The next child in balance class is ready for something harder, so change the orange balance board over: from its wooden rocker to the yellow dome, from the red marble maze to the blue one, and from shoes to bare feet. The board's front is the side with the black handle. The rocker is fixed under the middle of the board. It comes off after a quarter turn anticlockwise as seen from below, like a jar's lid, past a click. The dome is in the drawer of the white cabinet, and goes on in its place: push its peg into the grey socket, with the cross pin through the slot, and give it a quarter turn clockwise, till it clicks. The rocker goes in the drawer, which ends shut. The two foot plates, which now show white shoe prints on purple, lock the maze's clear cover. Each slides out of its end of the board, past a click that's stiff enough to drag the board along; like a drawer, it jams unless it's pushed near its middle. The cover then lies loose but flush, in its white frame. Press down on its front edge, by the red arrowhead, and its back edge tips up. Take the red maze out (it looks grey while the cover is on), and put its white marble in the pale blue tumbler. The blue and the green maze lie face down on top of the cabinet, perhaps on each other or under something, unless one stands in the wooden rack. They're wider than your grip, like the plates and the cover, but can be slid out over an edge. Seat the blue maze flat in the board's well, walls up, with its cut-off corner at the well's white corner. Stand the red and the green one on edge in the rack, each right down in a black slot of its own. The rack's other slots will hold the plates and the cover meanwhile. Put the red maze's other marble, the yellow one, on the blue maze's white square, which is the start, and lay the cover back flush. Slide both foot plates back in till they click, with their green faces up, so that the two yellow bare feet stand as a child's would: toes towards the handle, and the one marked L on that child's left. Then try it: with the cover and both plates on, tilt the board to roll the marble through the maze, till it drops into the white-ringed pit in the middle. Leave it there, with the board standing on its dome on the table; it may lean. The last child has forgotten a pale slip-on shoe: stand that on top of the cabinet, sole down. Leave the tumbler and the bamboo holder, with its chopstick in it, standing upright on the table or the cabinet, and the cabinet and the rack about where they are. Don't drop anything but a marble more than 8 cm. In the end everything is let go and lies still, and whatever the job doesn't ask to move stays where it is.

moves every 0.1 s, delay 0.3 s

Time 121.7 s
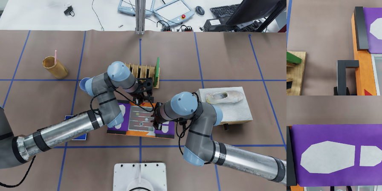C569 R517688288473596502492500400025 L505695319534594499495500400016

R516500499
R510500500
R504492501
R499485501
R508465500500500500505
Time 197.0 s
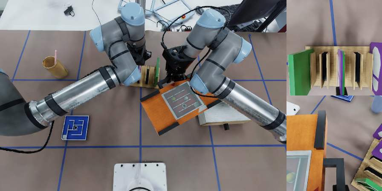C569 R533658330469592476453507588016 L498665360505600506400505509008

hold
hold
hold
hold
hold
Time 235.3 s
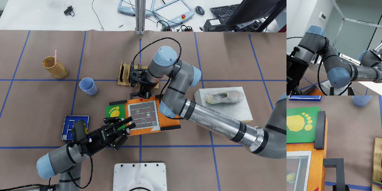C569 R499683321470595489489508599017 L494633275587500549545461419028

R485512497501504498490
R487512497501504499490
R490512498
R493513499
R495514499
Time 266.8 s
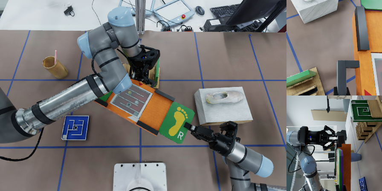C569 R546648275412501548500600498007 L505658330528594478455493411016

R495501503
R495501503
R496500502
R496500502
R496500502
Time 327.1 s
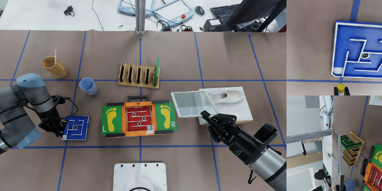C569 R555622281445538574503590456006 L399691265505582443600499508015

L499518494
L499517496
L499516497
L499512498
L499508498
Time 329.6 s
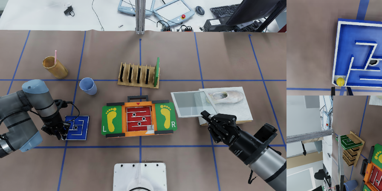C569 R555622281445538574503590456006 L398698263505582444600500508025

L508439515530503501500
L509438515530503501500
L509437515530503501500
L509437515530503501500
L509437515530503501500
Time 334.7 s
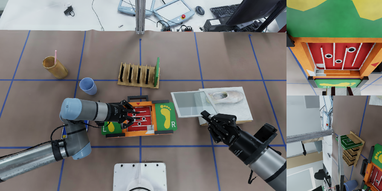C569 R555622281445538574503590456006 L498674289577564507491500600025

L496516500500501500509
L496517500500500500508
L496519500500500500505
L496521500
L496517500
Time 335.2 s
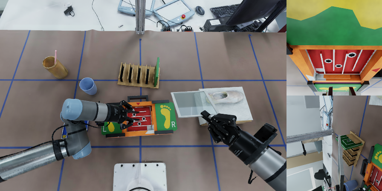C569 R555622281445538574503590456006 L498677289576564507491500600033

L496518500500500500506
L496519499
L496520499
L497519500
L498517500
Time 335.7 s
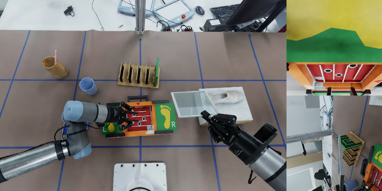C569 R555622281445538574503590456006 L496683289576564507491500600037

L499514500
L499513500
L500512500
L500512500
L500509500
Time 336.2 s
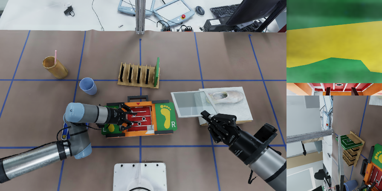C569 R555622281445538574503590456006 L495689289576564506491500600041

L500506500
L500503500500500500460
L500501500500500500460
L501500500500500500460
hold
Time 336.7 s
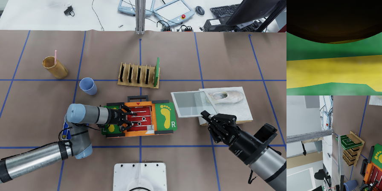C569 R555622281445538574503590456006 L495692289576564506491500600041

L501499500500500500469
L500499500500500500471
L500499500500500500471
L500499500500500500471
hold
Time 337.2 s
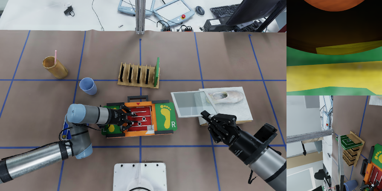C569 R555622281445538574503590456006 L495692289576564507491500600029

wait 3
L500497500
L499493500
L499490500
L499488501
L499487501
L499486501
L499485501
L499484501
L499466502501501500490
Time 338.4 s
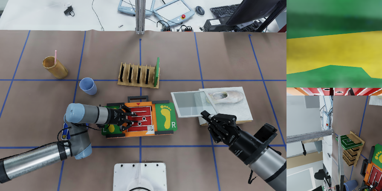C569 R555622281445538574503590456006 L495689288576564506491500600029

L499449502502502500490
L499434502506505500490
L499426501511509501490
L499422501515512501490
L499420501518514501490
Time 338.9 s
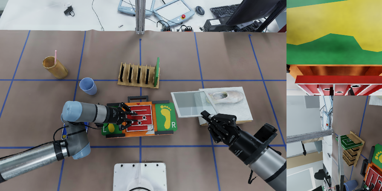C569 R555622281445538574503590456006 L495681288577564506492500600029

L499419501519516501490
L498419501520516502490
L498439501532526502490
L498458501544536503490
L499477501554545504490
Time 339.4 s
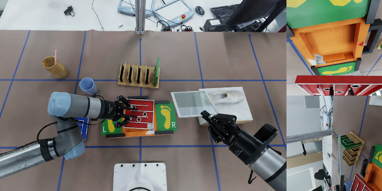C569 R555622281445538574503590456006 L496658289577564506505485599029

L499489501562551505490
L499495501565554505490
L500498501567556505490
L500499501568557505490
L500499501569557505490
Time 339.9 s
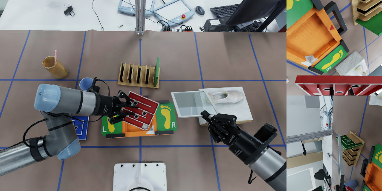C569 R555622281445538574503590456006 L495645289577564506540445574029

L500499501570558505490
L500500501571559505490
L500500501572560505490
L500500501572560505490
L500500501573561505490
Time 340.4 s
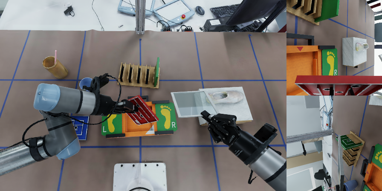C569 R555622281445538574503590456006 L495645289576564506564424494029

L500500501574562505490
L500500502559549504490
L500500502543536503490
L500500502528523502490
L500501502515512501490
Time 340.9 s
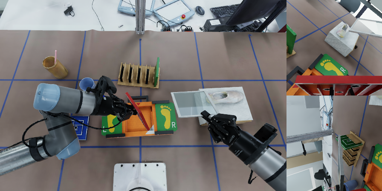C569 R555622281445538574503590456006 L495645288576564506542458419029

L500501502507506501490
L500501502503503500490
hold
hold
hold
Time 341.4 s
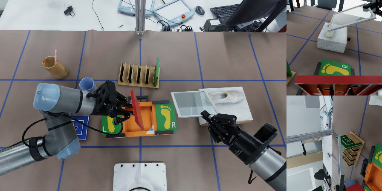C569 R555622281445538574503590456006 L495644289577564506520486403029

hold
hold
hold
hold
L501502502
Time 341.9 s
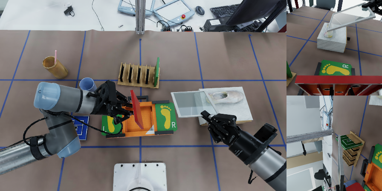C569 R555622281445538574503590456006 L495645289577564506519487403029

L503509511501501501490
L507519525503503503490
L510530542504505505490
L513540559505507506490
L514545576506509507490
L513546590506511508490
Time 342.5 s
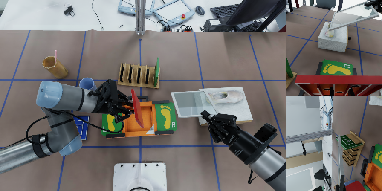C569 R555622281445538574503590456006 L496647292576565506518487403029

L511543601506512508490
L507536608506512508490
L502527611505512508490
L497516610505512507490
L493506604504512507490
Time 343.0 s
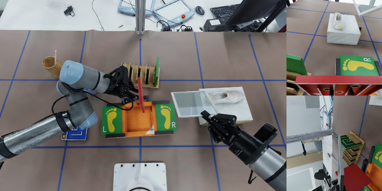C569 R555622281445538574503590456006 L499660314571570503510494401029

L490498595504511506490
L488492582503509505490
L489489566502508503490
L491489548501506502490
L494491530501504501490
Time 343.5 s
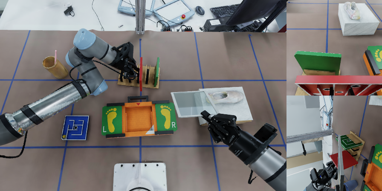C569 R555622281445538574503590456006 L498665346566575498498498400029

L496494517
L498496509
L499498504
L500499502
hold
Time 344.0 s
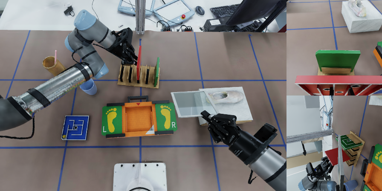C569 R555622281445538574503590456006 L496663360564577495492500400029

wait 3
L500504500
L500507500
L500511500
L500514499500501500490
L501515498
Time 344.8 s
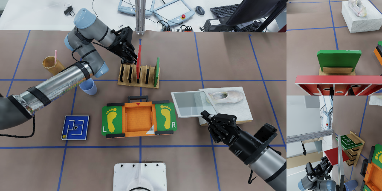C569 R555622281445538574503590456006 L495663361564577495492500400029

L501517498
L501517498
L502519498
L502519498
L502519498
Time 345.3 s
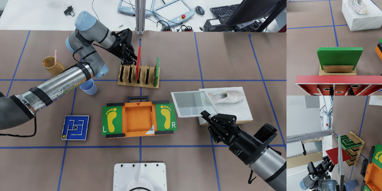C569 R555622281445538574503590456006 L495666361564577495491500400029

L502516498
L501515498
L501515498
L501514497
L501513497
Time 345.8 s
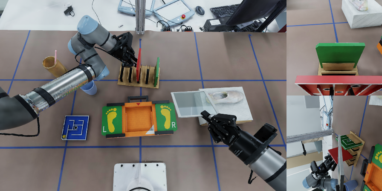C569 R555622281445538574503590456006 L495671361564577495491501400029

L501513497
L501512498
L501511498
L501510498
L501510498
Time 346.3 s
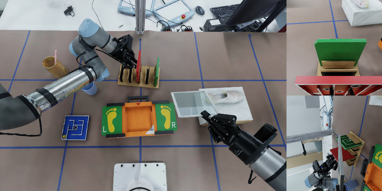C569 R555622281445538574503590456006 L495674361564577495491501400029

L501509498
L501509498
L502508498
L502507498
L502506497
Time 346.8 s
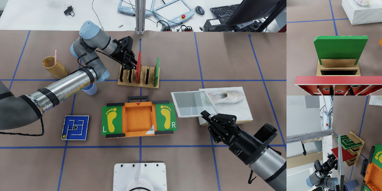C569 R555622281445538574503590456006 L495677361564577495491501400029

L501506497
L501506497
L501506498
L501506498
L501506498
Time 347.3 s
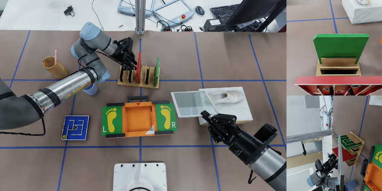C569 R555622281445538574503590456006 L495679361564577495491500400029

L501506498
L501506498
L501506498
L501506498
L501505498
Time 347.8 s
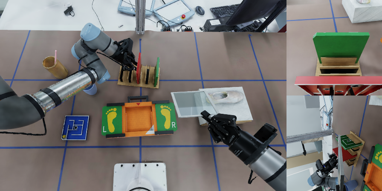C569 R555622281445538574503590456006 L495680361564577495491501400029

L501504497
L501503497
L501503497
L501503498
L501502498
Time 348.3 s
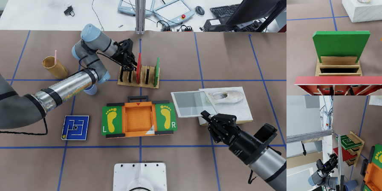C569 R555622281445538574503590456006 L495681361564577495491501400029

hold
hold
hold
hold
L500499500500501500514
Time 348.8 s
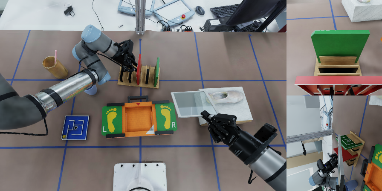C569 R555622281445538574503590456006 L495682361564577494491500400029

L500499500500501500509
L500499500500501500509
L500499501500500500509
L500499501500500500508
hold
hold
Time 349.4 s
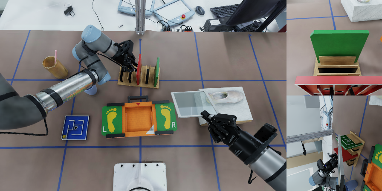C569 R555622281445538574503590456006 L496682360564577494490500400035

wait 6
L489482501
L478465502
L474445502
L472431502
L475422501
